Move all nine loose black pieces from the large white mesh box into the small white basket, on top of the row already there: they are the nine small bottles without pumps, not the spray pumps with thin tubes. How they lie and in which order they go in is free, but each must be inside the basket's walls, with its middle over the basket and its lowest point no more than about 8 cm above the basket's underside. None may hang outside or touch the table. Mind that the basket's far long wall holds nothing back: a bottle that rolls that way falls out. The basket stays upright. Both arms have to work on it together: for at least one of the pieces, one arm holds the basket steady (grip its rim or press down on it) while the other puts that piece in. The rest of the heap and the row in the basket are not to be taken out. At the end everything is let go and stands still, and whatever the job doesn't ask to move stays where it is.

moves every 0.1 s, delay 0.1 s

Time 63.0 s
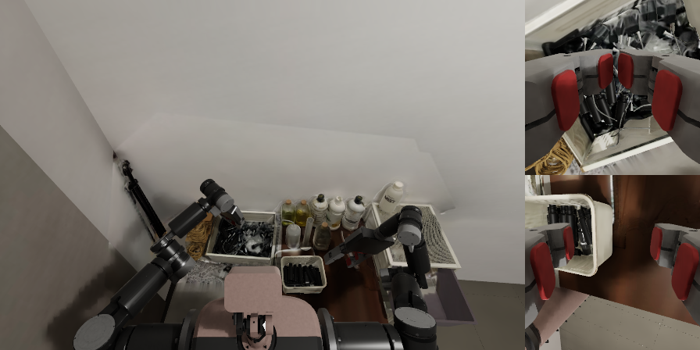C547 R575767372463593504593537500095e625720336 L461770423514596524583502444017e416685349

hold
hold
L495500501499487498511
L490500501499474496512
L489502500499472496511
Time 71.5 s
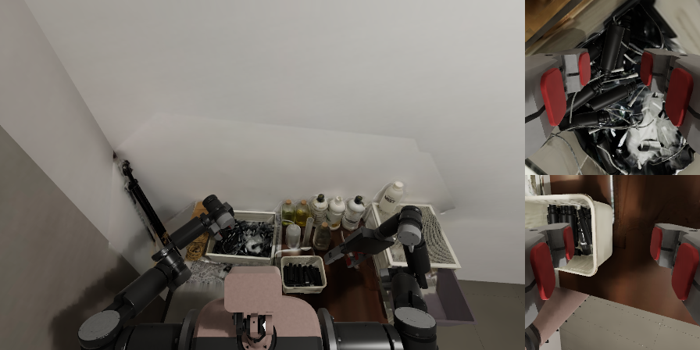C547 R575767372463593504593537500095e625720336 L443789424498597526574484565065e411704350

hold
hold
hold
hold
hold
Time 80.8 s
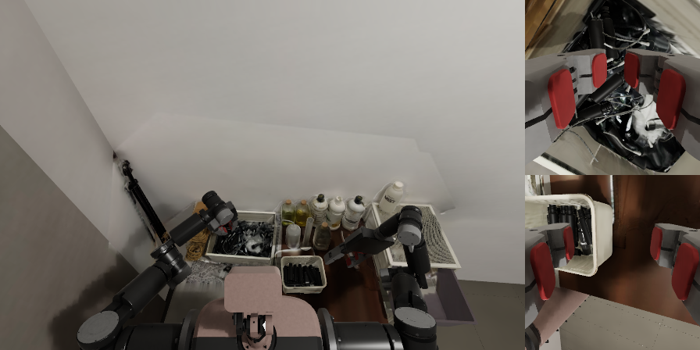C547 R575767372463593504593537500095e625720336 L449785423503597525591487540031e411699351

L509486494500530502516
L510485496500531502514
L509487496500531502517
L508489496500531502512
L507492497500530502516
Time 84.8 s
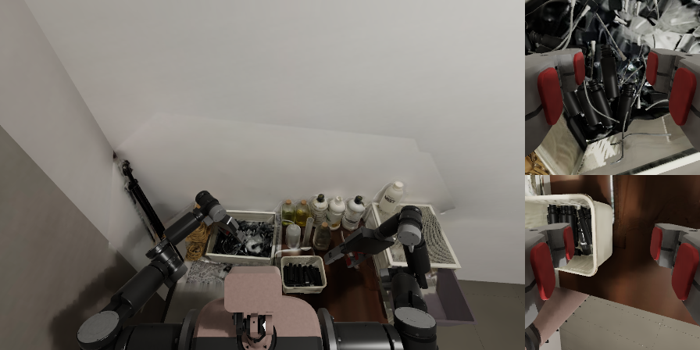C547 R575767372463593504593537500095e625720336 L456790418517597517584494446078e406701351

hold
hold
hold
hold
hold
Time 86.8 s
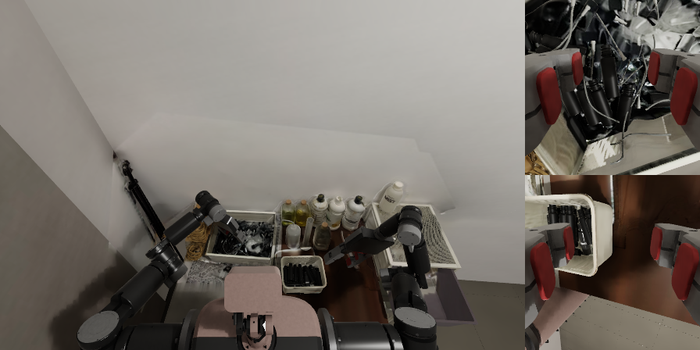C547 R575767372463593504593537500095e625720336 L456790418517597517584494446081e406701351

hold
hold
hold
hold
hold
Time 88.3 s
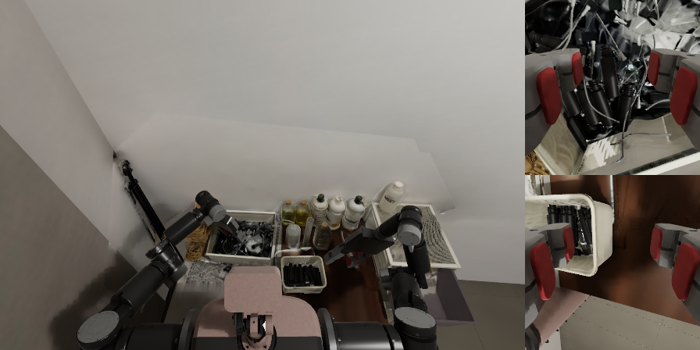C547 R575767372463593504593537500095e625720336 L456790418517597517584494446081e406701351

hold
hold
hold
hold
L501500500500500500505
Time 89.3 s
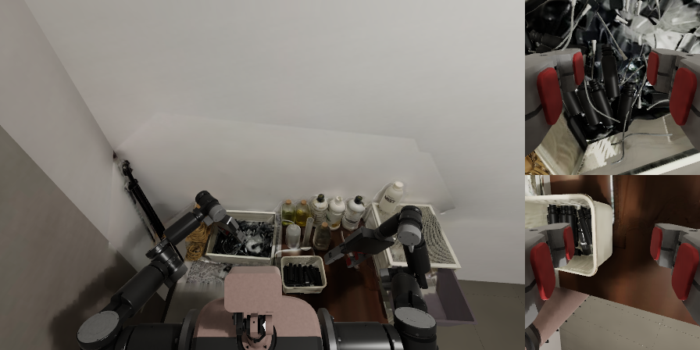C547 R575767372463593504593537500095e625720336 L456790418517597516584494446079e406701351

L500500500500500500505
hold
hold
L500504500499500499462
L501508500499500499460
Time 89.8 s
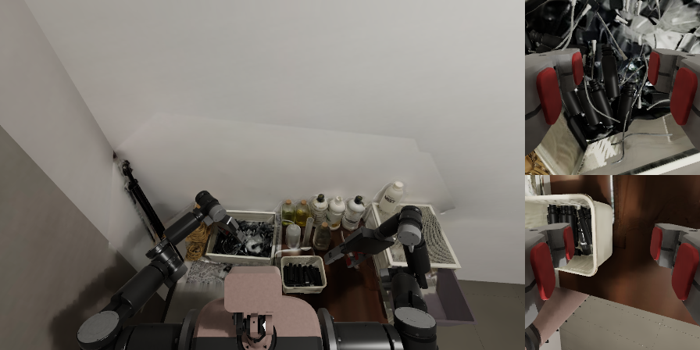C547 R575767372463593504593537500095e625720336 L456791418517597516584494446062e407700351

L501509500499500500500
L502509500498501500500
L502509499
L502508500499500500500
L501508500
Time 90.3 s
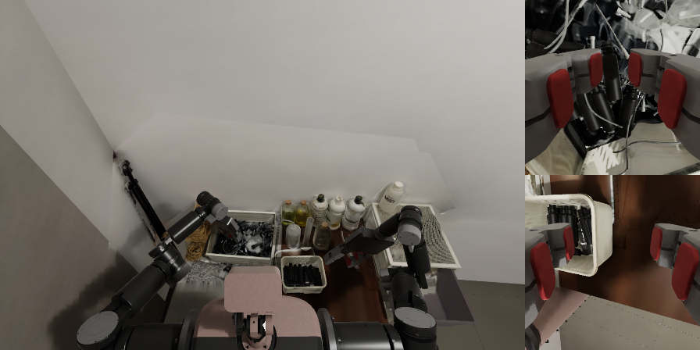C547 R575767372463593504593537500095e625720336 L456796418518597514584492446038e410698351

L501508499
L501509500e502500500
L500509500e494509501
L498509500501500499500
L501510499e486521501
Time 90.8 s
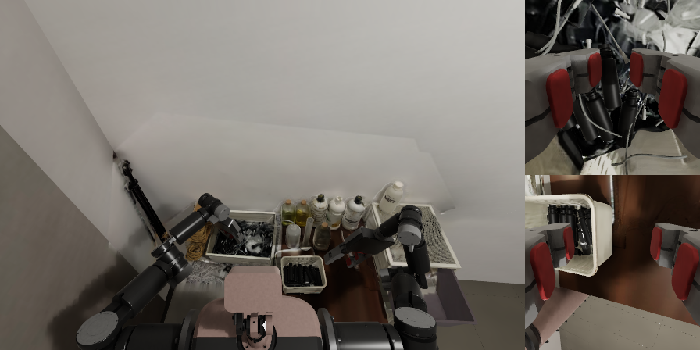C547 R575767372463593504593537500095e625720336 L458799419519597514583492445040e412697350

L499512499e493513500
L499508500
L500505499e495508500
L500504499e494508500
L500502500e494506500
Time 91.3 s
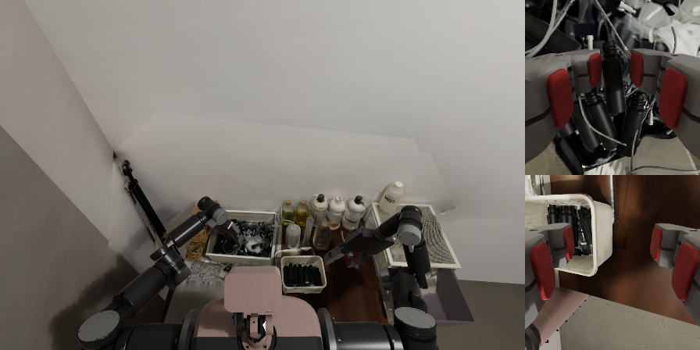C547 R575767372463593504593537500095e625720336 L456803419519597515584492446039e409703350

L500501500e495505500
Le494506501
Le493506501
hold
hold
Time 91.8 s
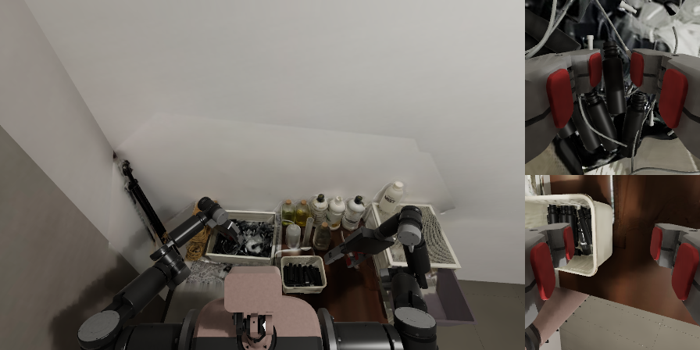C547 R575767372463593504593537500095e625720336 L456803419519597515584492446039e409703350

hold
hold
L502497499500500500493
L503494498500500500493
L502498498500500500507
L501501500
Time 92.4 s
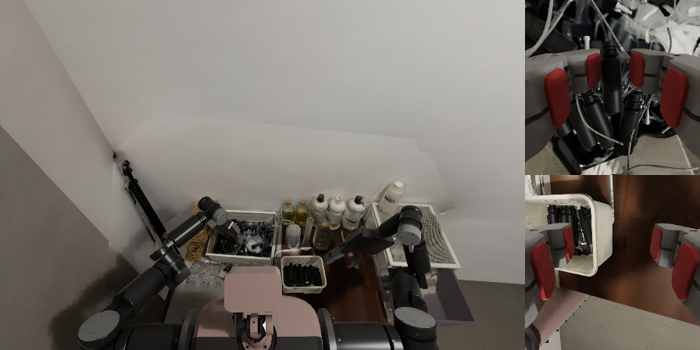C547 R575767372463593504593537500095e625720336 L457802419519597515583492446035e409703350

L500503500500500500493
L500503500500500500495
L500503500
L500503499
L500503499500500500495
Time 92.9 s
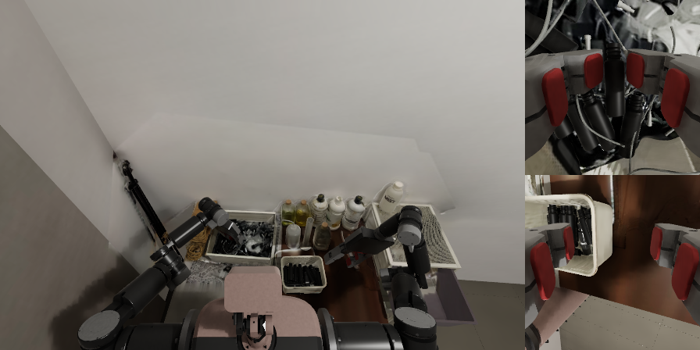C547 R575767372463593504593537500095e625720336 L457804419519597515584492446023e409704350

L500503500
hold
hold
hold
hold
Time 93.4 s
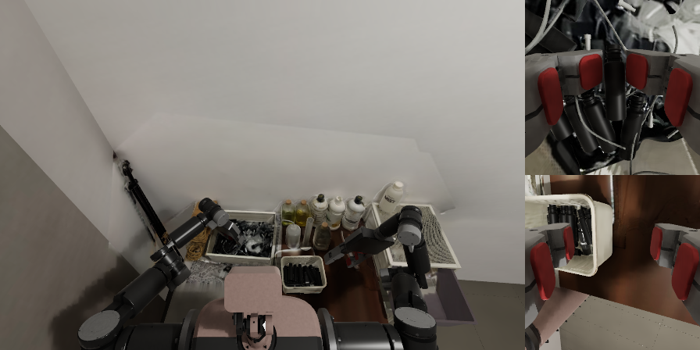C547 R575767372463593504593537500095e625720336 L457804419519597515584492446017e409704350

hold
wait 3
L500492500
L501485499
L502474500
L503466501
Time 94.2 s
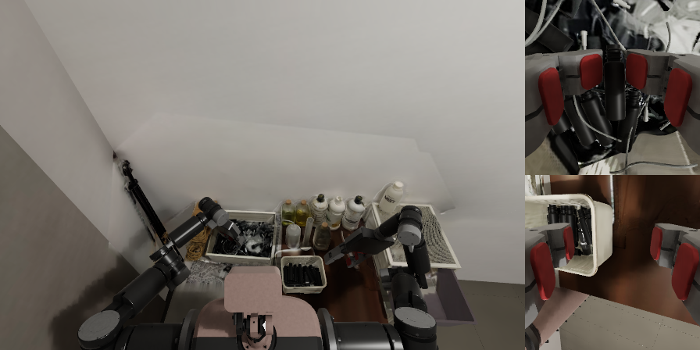C547 R575767372463593504593537500095e625720336 L457801417519597514583492445017e409702350

L504455502
L506448502501500499500
L506451502e502473500
L504457502
L503471501e504480498
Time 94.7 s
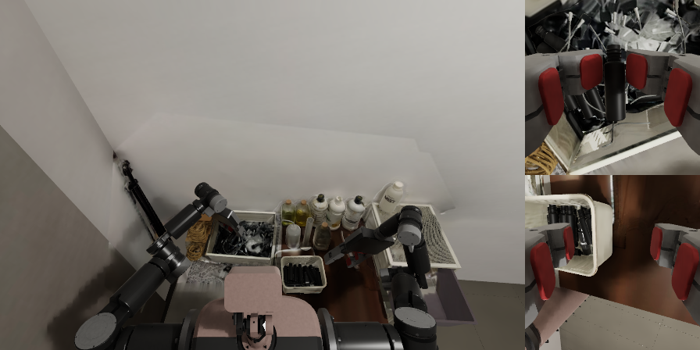C547 R575767372463593504593537500095e625720336 L459778418520597515584491446017e411690351

L502482501501500500500e499495500
L501492501
L501498501
hold
hold
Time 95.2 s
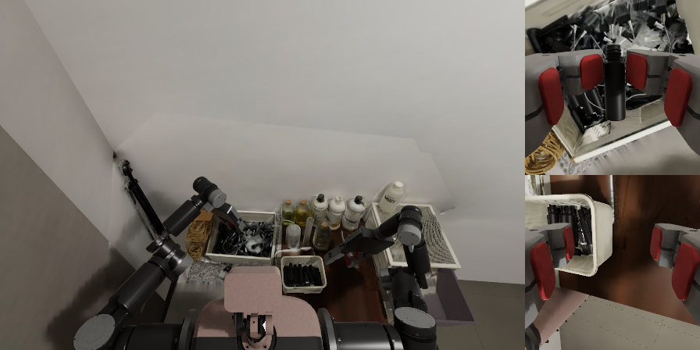C547 R575767372463593504593537500095e625720336 L460771419520597517583492446017e412686350

hold
hold
L507499492499498498500
L515498485497495496500
L527498473495491493500e496527501
L536496463495488491500
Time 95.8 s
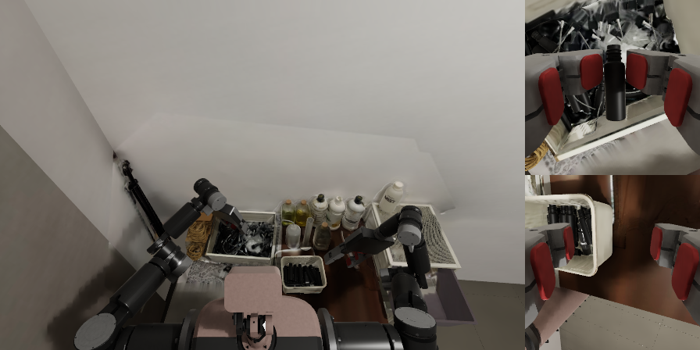C547 R575767372463593504593537500095e625720336 L466770414523596515586487451017e412691350

L544497457494488490500
L547496454493487489500
L548495452493486488500
L548496452493486488500e504531491
L548496452493486488500e503527491
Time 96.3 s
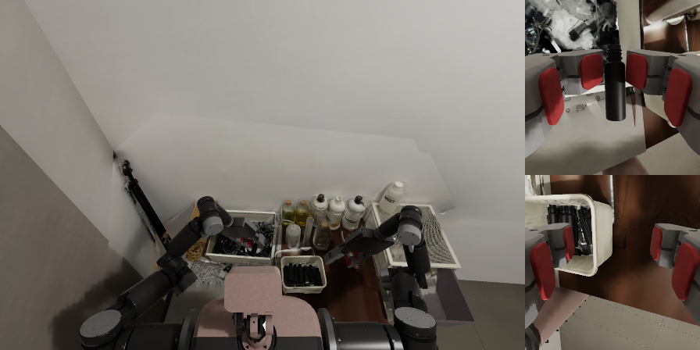C547 R575767372463593504593537500095e625720336 L489767390539591511591464478017e415711347

L546497453493487489500
L551499459494488488500
L556501466496490488500
L558506479499496487500e504522487
L559509490503500487500e498521488
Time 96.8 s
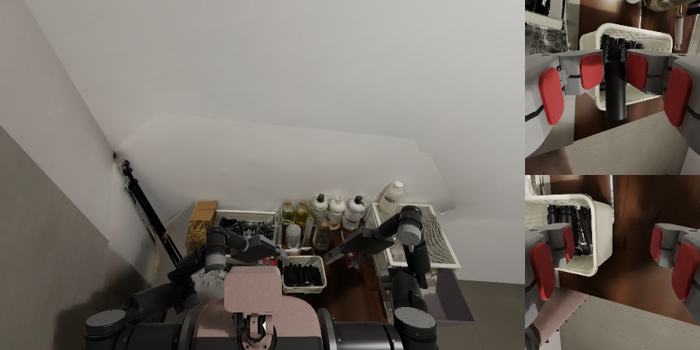C547 R575767372463593504593537500095e625720336 L517766370557581513582443502017e420725339

L555512498504501488500
L556512499503501488500
L544516501502501490500
L532520499502501493500
L519525500
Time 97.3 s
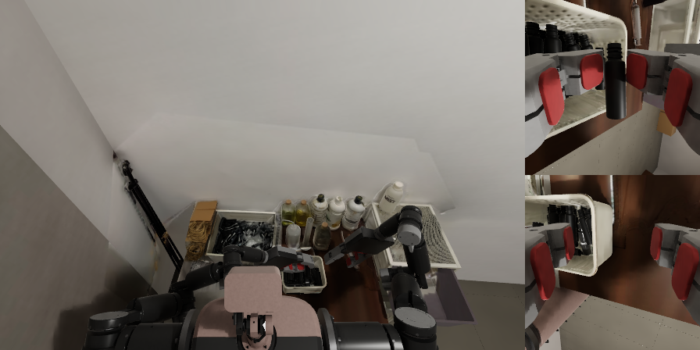C547 R575767372463593504593537500095e625720336 L545772369573566517568426497017e422735331

L510529499
L505526500e508509485
L504522499499500501500e509508485
L503516499
L501511500
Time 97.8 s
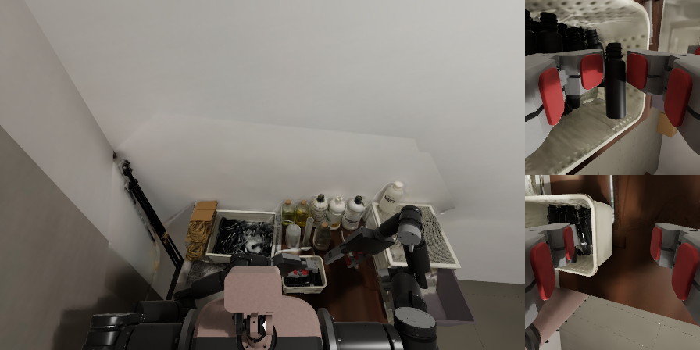C547 R575767372463593504593537500095e625720336 L549785369573566517567426497017e424740325

L500505500
hold
hold
hold
L498499500500500500514
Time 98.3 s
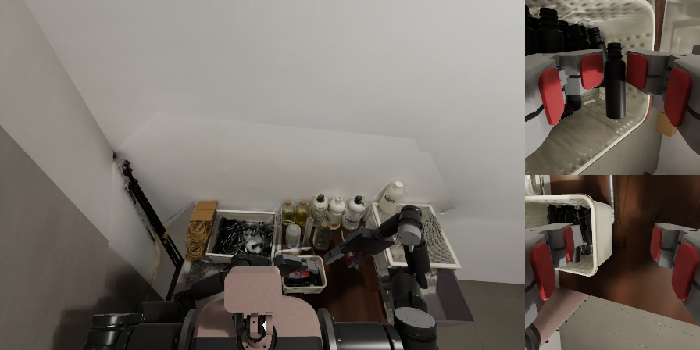C547 R575767372463593504593537500095e625720336 L550786369573566516567426497017e424740325

L497498500500500500514
L497496500500500500513
L497494500500500500516
L495485500e505499497
L494477501500499501500e506496500
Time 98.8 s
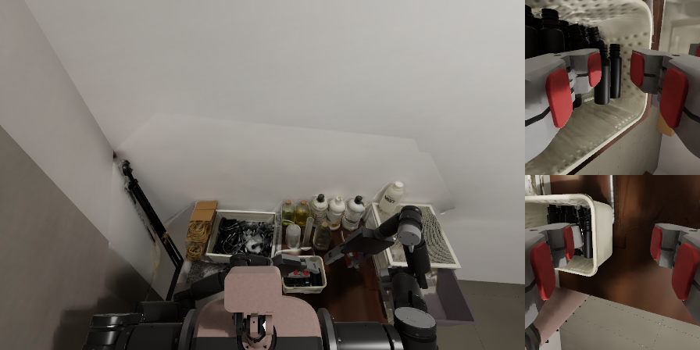C547 R575767372463593504593537500095e625720336 L548784369573566516568426497040e424740325

L489471500500499502500
L483467500
L466473500503504507505
L451482500504507513500
L443485502504508514500
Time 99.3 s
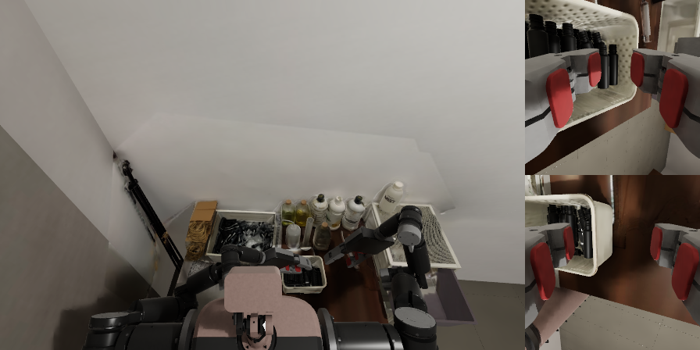C547 R575767372463593504593537500095e625720336 L535772368567572515574433494039e424734330

L440485503505509514500e482471530
L439489512505509514511e476470530
L438494521505509513507
L442499530504508510510
L445503536503508509514
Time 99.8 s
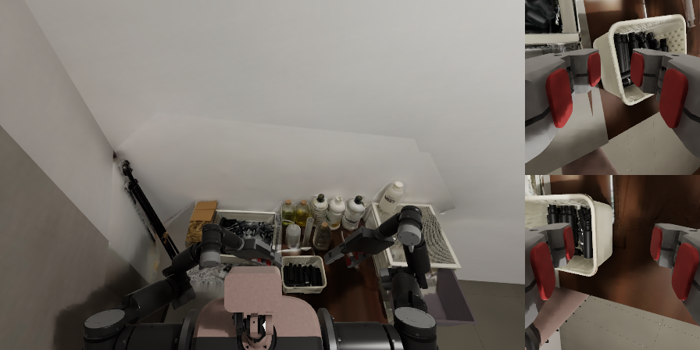C547 R575767372463593504593537500095e625720336 L504767373550586511585454475046e414721343

L445504539502507509511
L445504540502507509513e472474514
L446505540503507509512e475474512
L445505540503507508510
L449507536503508508512
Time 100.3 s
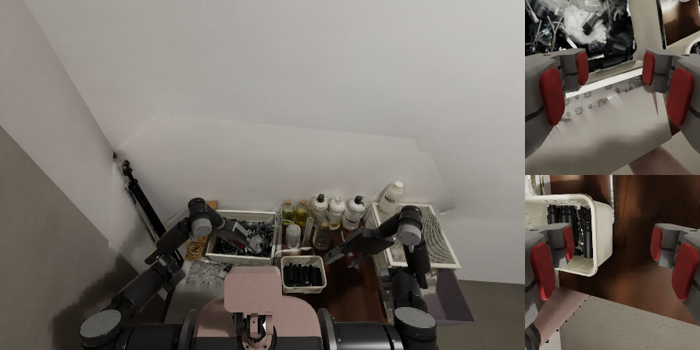C547 R575767372463593504593537500095e625720336 L474771393536593509586471459070e402710350

L452509533503507508510
L465519521502504505500
L477527511502501502500
L487533502
L492536497502500500508e492534490
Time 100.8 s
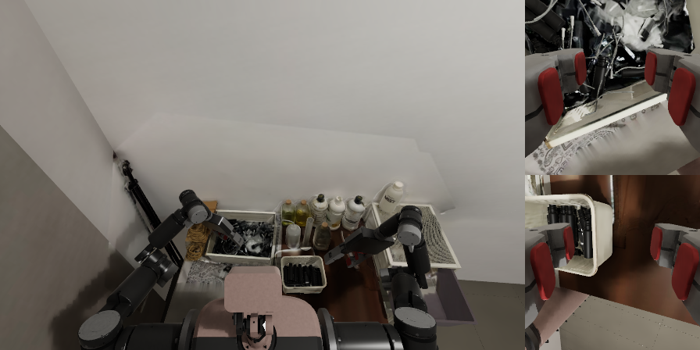C547 R575767372463593504593537500095e625720336 L456780405528595511584481450077e394707351

L496529495e494530491
L498521496
L498510498
L499503499
hold
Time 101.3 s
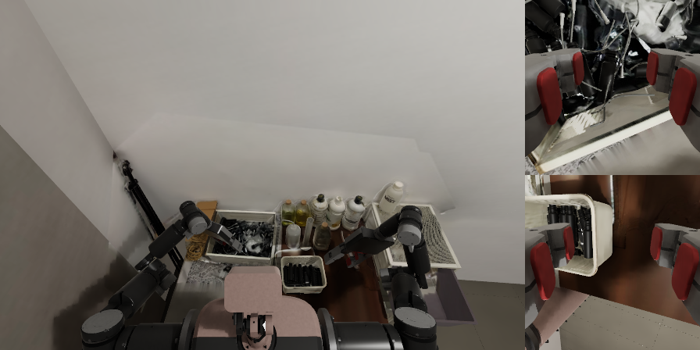C547 R575767372463593504593537500095e625720336 L454790404528595513584482450080e392717348

L500500500501500500505
hold
hold
L500500500500500500505
hold
